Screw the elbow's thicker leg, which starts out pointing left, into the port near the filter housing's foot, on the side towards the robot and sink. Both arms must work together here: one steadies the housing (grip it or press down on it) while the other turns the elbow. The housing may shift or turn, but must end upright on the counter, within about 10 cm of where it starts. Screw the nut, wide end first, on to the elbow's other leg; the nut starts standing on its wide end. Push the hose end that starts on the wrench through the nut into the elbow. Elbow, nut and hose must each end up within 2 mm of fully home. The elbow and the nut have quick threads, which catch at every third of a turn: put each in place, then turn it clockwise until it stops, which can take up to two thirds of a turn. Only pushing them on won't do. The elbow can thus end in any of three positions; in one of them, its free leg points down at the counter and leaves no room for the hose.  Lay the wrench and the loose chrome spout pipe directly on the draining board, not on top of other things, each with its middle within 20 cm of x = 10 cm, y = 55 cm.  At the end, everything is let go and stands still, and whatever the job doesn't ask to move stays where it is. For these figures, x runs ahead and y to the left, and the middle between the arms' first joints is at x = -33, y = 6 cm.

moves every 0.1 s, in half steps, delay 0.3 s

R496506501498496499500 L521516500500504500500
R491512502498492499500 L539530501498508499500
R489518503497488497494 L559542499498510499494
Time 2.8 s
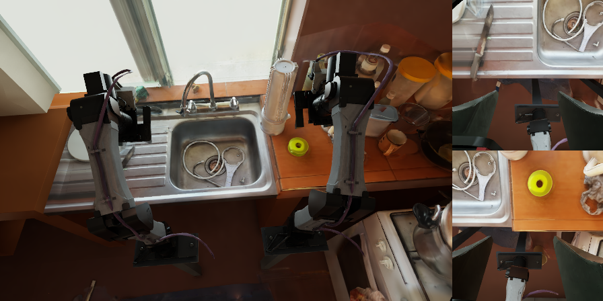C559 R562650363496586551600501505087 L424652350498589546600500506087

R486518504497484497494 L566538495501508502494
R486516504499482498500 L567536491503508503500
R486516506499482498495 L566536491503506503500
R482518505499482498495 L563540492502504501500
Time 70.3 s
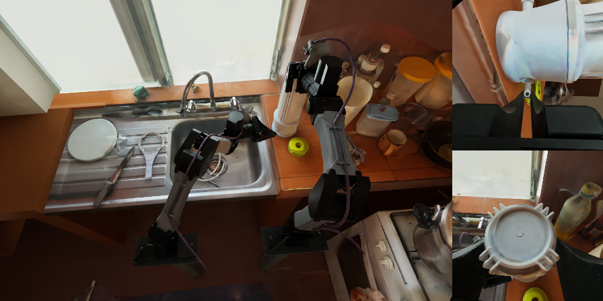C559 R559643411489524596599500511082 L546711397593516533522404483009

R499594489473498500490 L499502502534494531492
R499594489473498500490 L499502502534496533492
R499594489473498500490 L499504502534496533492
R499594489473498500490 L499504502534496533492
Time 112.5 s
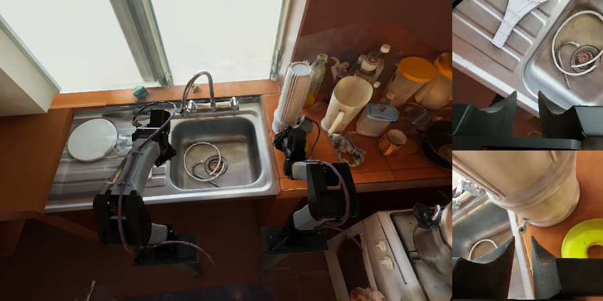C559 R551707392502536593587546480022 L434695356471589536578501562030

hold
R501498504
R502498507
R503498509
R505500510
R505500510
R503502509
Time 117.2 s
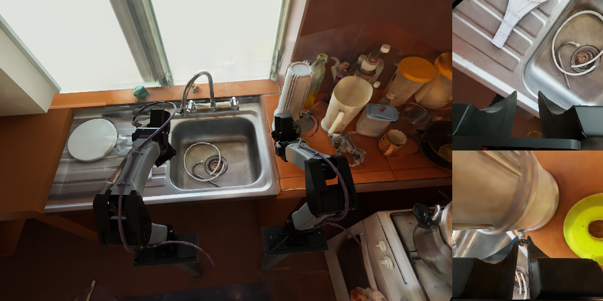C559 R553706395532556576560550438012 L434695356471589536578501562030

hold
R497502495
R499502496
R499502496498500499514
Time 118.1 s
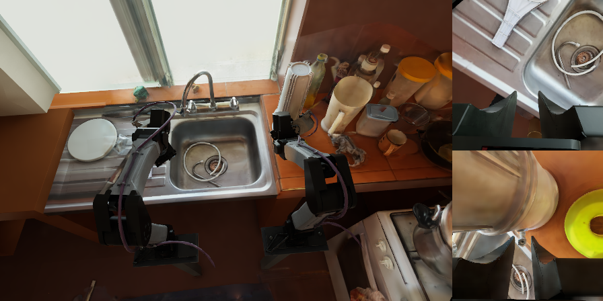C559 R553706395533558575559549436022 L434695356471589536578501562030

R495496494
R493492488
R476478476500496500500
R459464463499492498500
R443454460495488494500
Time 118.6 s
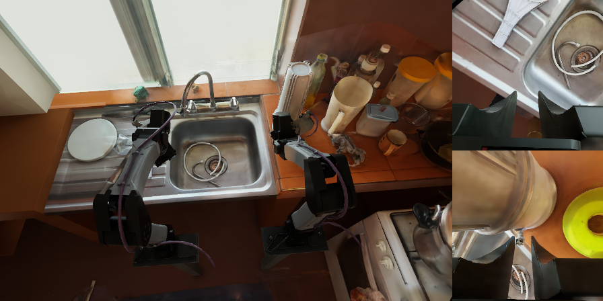C559 R553707394533559574559548435022 L434695356471589536578501562030

R440448465495486494500
R444442479498488493500
R436450497500482494500
R427466505496478493500
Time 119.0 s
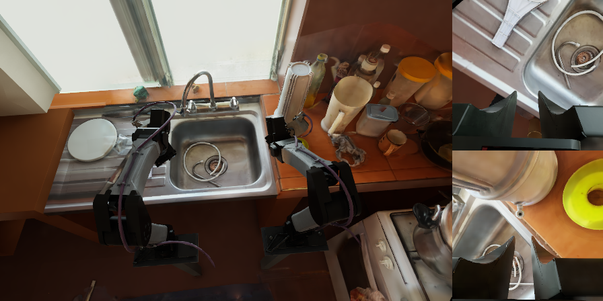C559 R545706386528565571565541436022 L434695356471589536578501562030

R447480509497484495500
R447502511492480491500
R439518509485476489500
R445514510488478490500
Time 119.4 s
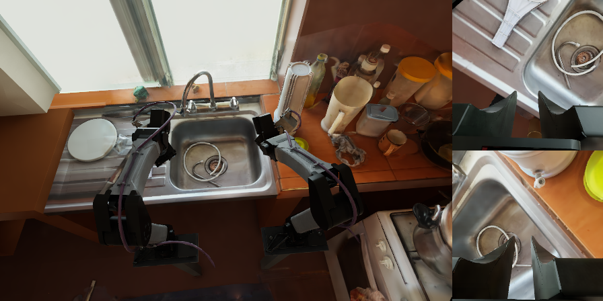C559 R534702382522569569574535442022 L434695356471589536578501562030

R436514510488474492500
R431516508486470492500
R438512511487474494500
R435518507485472493500
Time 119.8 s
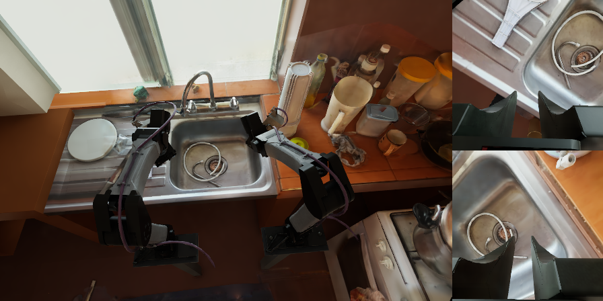C559 R526706382519574565581526448022 L434695356471589536578501562030

R429520508483470493500
R436514510487474494500
R433520507485472493500
R427522507483470493500
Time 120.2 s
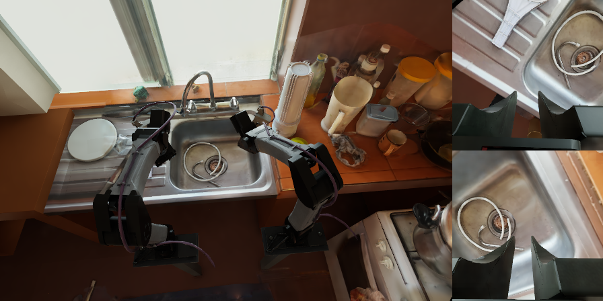C559 R517710382514579560589517457022 L434695356471589536578501562030

R435518507487474496500
R434526505485472495500
R431530506483470493500
R439524509487474494500
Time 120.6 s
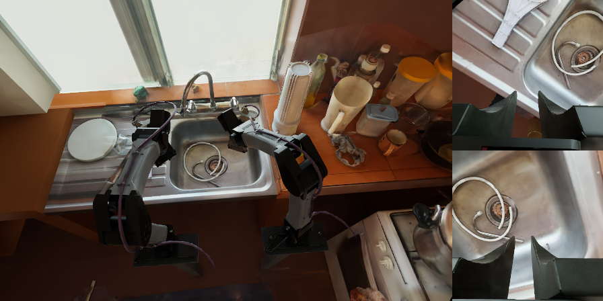C559 R506715382510585553595509469022 L434695356471589536578501562030

R453542504490478497500
R466556509494484498500
R469562514494488498500
R474572511494488498500
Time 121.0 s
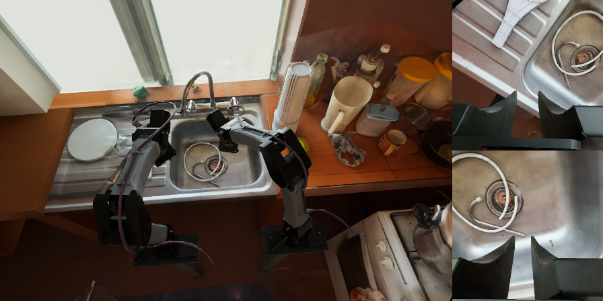C559 R498721382507589545598502480022 L434695356471589536578501562030

R476574516498490501500
R481580515498490501500
R490560505496492499500
R493564502495492496500
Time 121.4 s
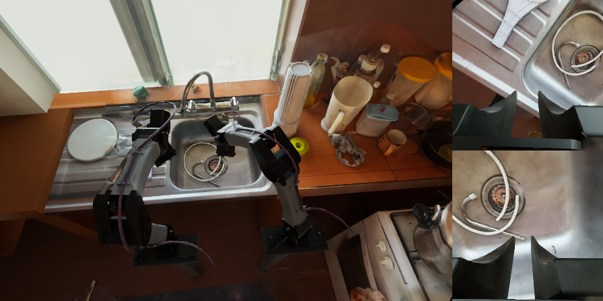C559 R495732383506590542599500485022 L434695356471589536578501562030

R492562506497494497500
R493566504495494496500
R493558504494494498500
R486542510499494502500
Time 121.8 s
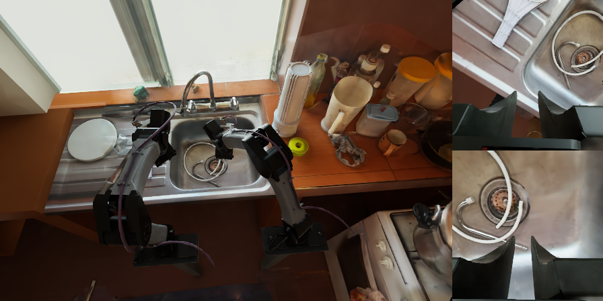C559 R493742385505591542599500488022 L434695356471589536578501562030

R485522516501494502500
R485518514
R486518512
R488522511
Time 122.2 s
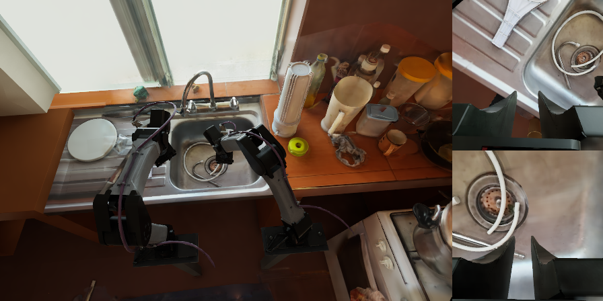C559 R493751384506592539600498490022 L434695356471589536578501562030

R488522511
R488522511
R488520513
R488518511501496502500
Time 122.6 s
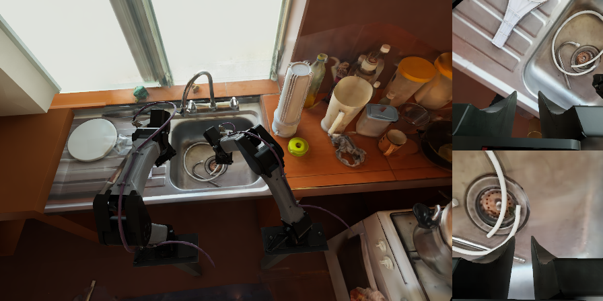C559 R493754384506592539600498491022 L434695356471589536578501562030

R488512511
R489506509
R488504511
R490504512
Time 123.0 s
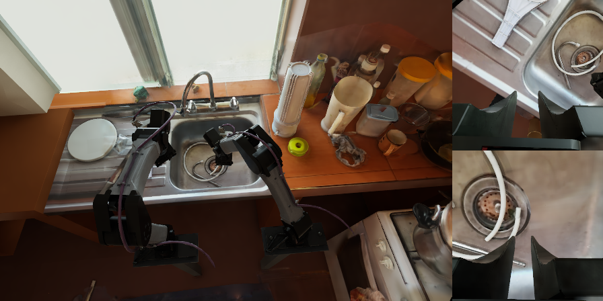C559 R492757384505592538600498491022 L434695356471589536578501562030

R490504512
R491504510
R492504506
R494502505
R497500503
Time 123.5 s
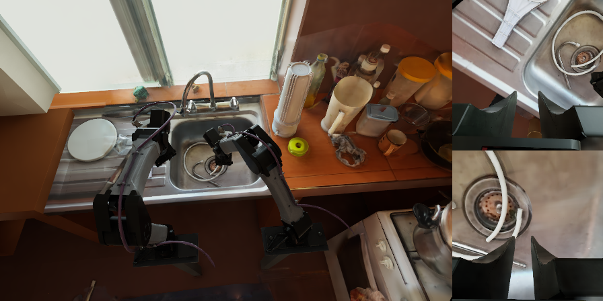C559 R492757385505592539600498492022 L434695356471589536578501562030

hold
hold
hold
R499508504500502500500
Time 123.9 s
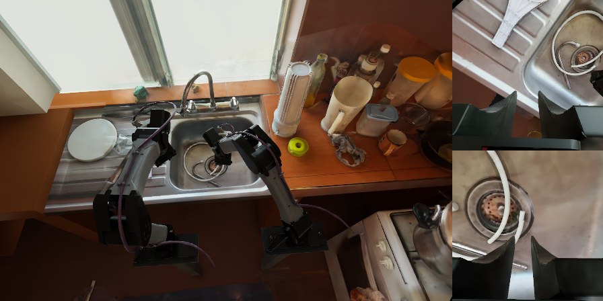C559 R491757386504592539600499493022 L434695356471589536578501562030

R500516508500506500500
R499528510500510500500
R501532511501512498500
R501526511501514498500
R503522509501512498500
R505516510502512499500
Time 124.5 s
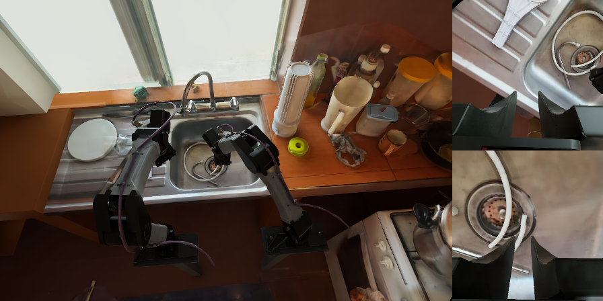C559 R490760387504592539600499492022 L434695356471589536578501562030

R506516506502510499500
R507518504503510497500
R506516506503508497500
R506512506503508497500
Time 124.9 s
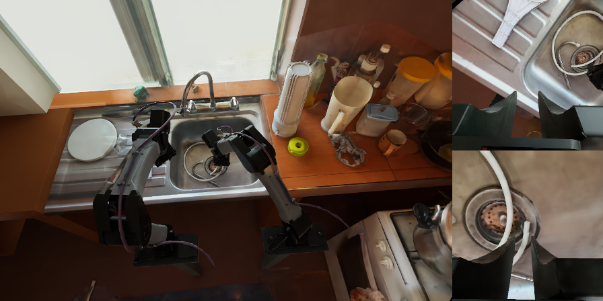C559 R489764387505592538599499489022 L434695356471589536578501562030

R509508505503506497500
R506508506503506497500
R507506504503506497500
R510504503503506497500
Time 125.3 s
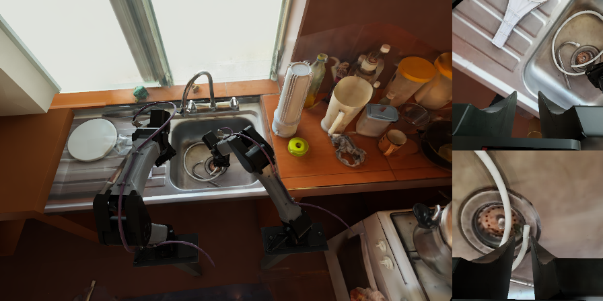C559 R489767387505593537599499488022 L434695356471589536578501562030

R510502503503506497500
R510500503503506497500
R510502501503506497500
R510500501503504497500
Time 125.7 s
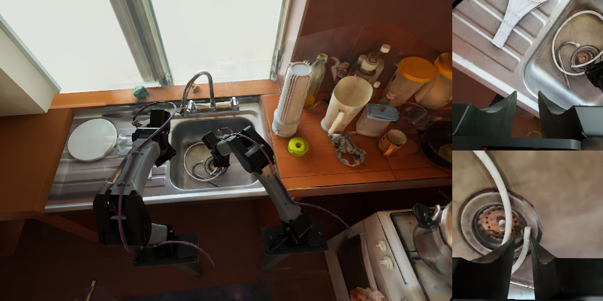C559 R489768388505592538599500487022 L434695356471589536578501562030

R511502499
R509502497
R507502496
R506502494
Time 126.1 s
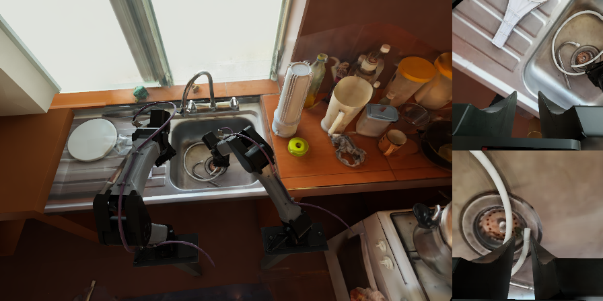C559 R489767389506592539599500486022 L434695356471589536578501562030

R506502494
R504502493
R503500497
hold
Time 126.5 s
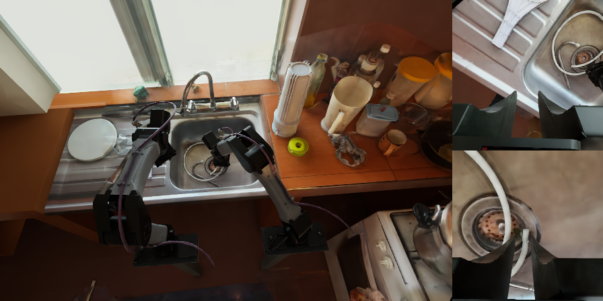C559 R490768389507592539599499485022 L434695356471589536578501562030

hold
R501500498498500499478
R501500498498500499478
R496500499499500502492
R496500499499500502494
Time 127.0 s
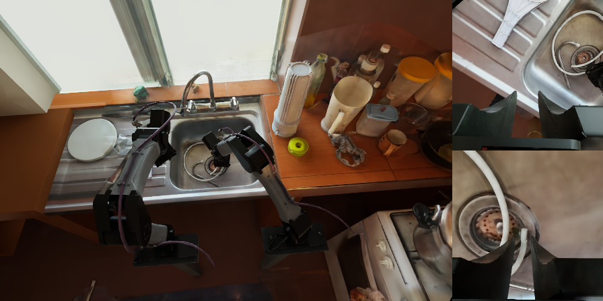C559 R490768388508592539599498485015 L434695356471589536578501562030

R499500498498500501494
R499500498498500501494
hold
hold
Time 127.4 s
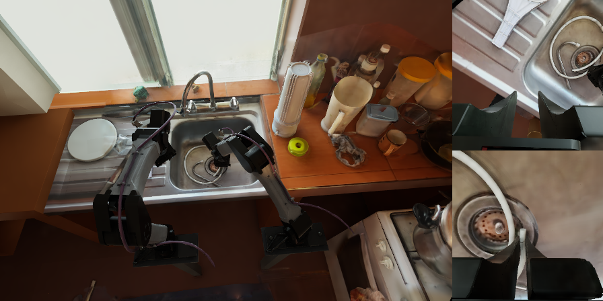C559 R490768388508592539599498485007 L434695356471589536578501562030

R498480499
R498460499
R499424504
R494390513505500504494
R491360524510500507494
R491350529514500508494
R497352522509490498494
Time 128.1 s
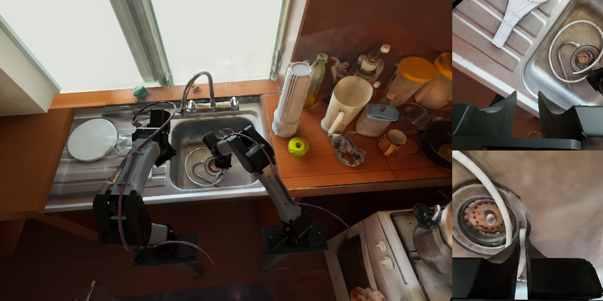C559 R492765385511594534599494486007 L434695356471589536578501562030

R502356515503480489494
R502352521505472485494
R499342531509468484494
R502346534512466483494
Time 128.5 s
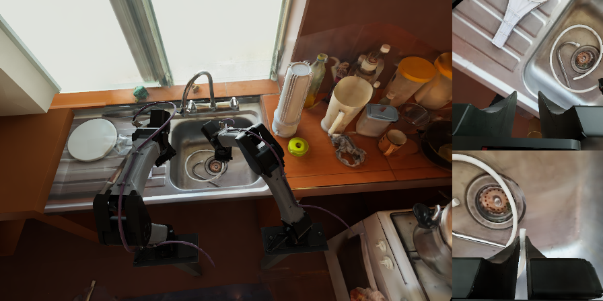C559 R494746383513594531599491487007 L434695356471589536578501562030

R507356533512466481494
R514384529509464478494
R520406523508460475494
R523424520506458473494
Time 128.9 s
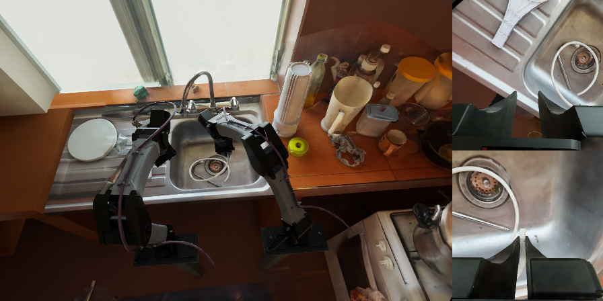C559 R497728382520595526598479501007 L434695356471589536578501562030

R526434516505458470494
R526436518503458470494
R528438519503458470494
R530442519503458470494
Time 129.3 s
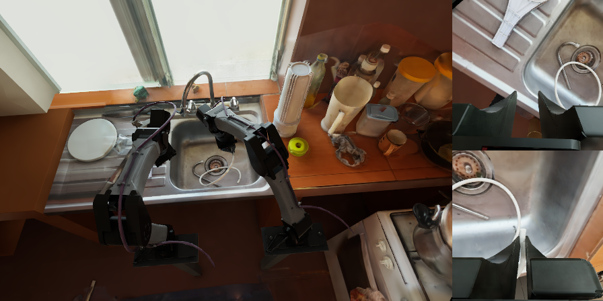C559 R502719381528593525592467519007 L434695356471589536578501562030

R531444516502456467494
R534444512500456466494
R535442509498456466494
R540442506498458466494
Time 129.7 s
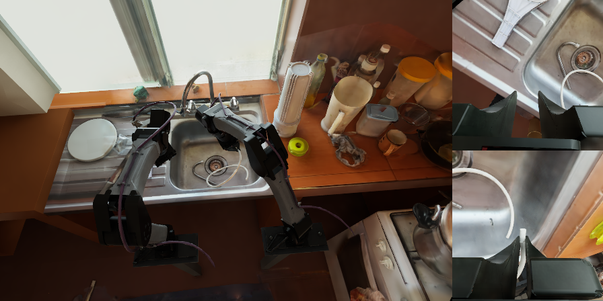C559 R508715381537589526581455538007 L434695356471589536578501562030

R543442503496458463494
R543442503496456463494
R541442502496456463494
R546442506496456463494
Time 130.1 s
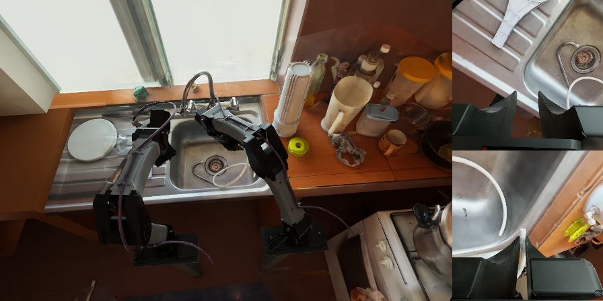C559 R513712380546584528565447555007 L434695356471589536578501562030

R549442511496458463494
R555444519497458461494
R560446524497458461494
R568446529495458461494
